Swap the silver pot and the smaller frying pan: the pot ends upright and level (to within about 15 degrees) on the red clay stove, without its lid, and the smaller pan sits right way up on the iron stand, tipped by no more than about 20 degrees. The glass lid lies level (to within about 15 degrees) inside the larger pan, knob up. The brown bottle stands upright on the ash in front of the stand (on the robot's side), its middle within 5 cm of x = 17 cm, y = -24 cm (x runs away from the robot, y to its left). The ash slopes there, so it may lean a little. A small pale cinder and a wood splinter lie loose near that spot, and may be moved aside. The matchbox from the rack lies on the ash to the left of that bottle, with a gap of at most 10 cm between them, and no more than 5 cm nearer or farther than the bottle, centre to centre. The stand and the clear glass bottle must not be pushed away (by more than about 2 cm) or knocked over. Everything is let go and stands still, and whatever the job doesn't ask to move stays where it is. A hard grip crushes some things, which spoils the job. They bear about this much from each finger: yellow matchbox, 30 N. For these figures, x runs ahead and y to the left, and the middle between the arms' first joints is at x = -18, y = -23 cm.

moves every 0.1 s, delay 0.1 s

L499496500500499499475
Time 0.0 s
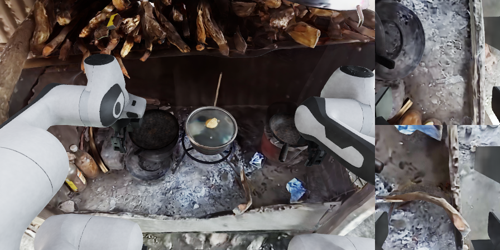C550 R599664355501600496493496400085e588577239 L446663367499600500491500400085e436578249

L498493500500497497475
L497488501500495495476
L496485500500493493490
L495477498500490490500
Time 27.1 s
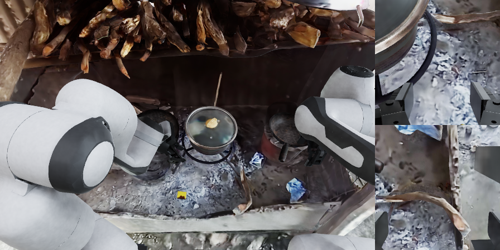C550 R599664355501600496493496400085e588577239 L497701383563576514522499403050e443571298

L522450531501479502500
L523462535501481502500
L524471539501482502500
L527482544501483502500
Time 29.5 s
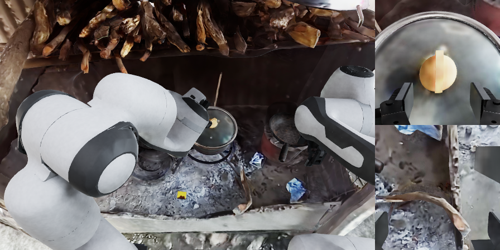C550 R599664355501600496493496400085e588577239 L520683412547576544565504424050e455574306

L503504509
L501503506
L498501503
L497498501
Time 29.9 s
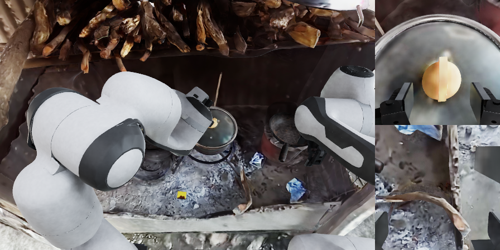C550 R599664355501600496493496400085e588577239 L522685415546577545565505424050e457574308

L497497499
L499497498
L500497497
L500497497
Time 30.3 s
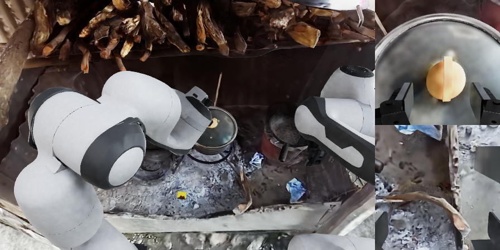C550 R599664355501600496493496400085e588577239 L521685415546577545565505425050e457575309

L500497497
L499497497
L499497497
L499497497
L499497497
L499498497
L499499497
L499500497
L499501496
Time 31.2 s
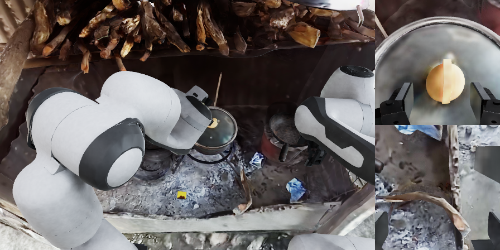C550 R599664355501600496493496400085e588577239 L521684416546577545565505425050e456574308

L499502497
L500501497
hold
hold
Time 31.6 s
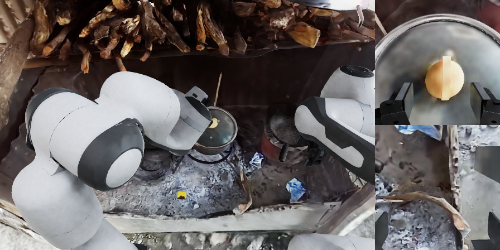C550 R599664355501600496493496400085e588577239 L521684415546577545565505425050e456574308

hold
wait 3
L504507503500499500500
L508513505
L513520509500498500500
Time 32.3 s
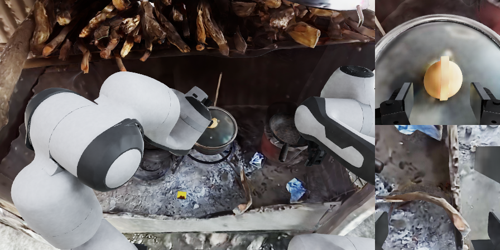C550 R599664355501600496493496400085e588577239 L521684414546577545566504425050e457574308

L516527513500497500500
L518531520
L518533525501498502500
L516532527502498503500
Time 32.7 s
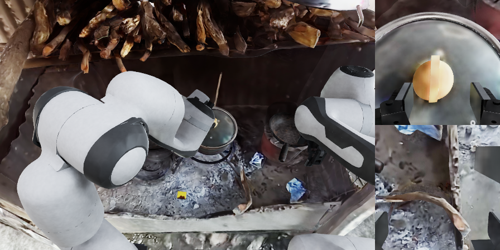C550 R599664355501600496493496400085e588577239 L525689414548576544566502425050e459576311

L514530527502498503500
L512526524502498503500
L510522521502498503500
L507517518502498503500
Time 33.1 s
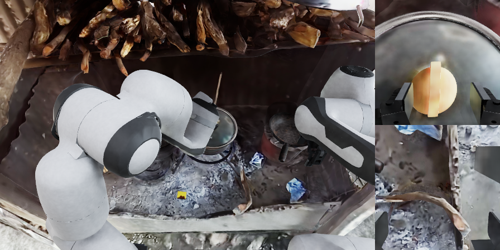C550 R599664355501600496493496400085e588577239 L528694418547577543566501425050e463579316

L505513515503498503500
L503511513503498503500
L502510512502499503500
L502510511502499503460
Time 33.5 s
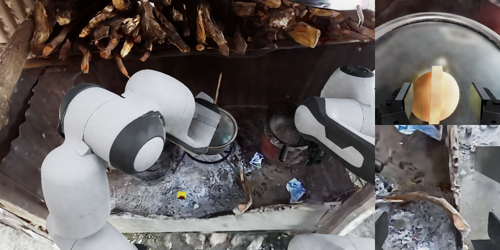C550 R599664355501600496493496400085e588577239 L529695419547576544566502425050e464580318

L502511511502499503460
L502510510502499503460
L503509508501499502465
L502506505500499501479
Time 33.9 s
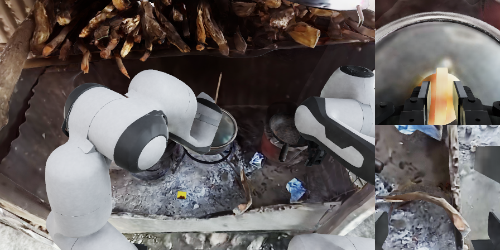C550 R599664355501600496493496400085e588577239 L529697421545577546567505426010e465581320

L501501500500500500490
L500501499499500500490
L500501499499500500490
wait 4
L499492499
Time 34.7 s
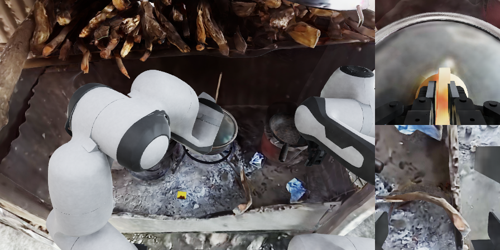C550 R599664355501600496493496400085e588577239 L529697421545577546567505426010e466582320

L497483498
L495472496
L492461495
L490462493
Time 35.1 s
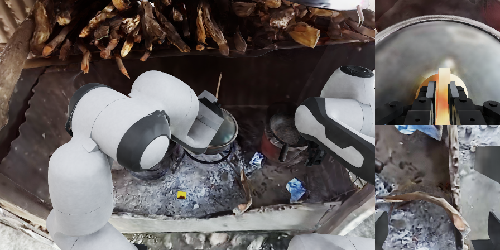C550 R599664355501600496493496400085e588577239 L531695423543578545567505426010e466581320

L489467490
L489475488
L491482487
L492485487
